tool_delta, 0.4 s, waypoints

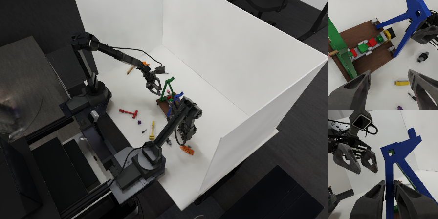R 58 1067 804, -33 -33 88, 84 33 44, 11. L -29 1035 878, 56 77 -30, -11 -29 -95, 54. Camera 1231, 0 81 58, 100 0 0

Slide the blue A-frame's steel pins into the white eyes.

R501504500500500500489 L500500500500500500501
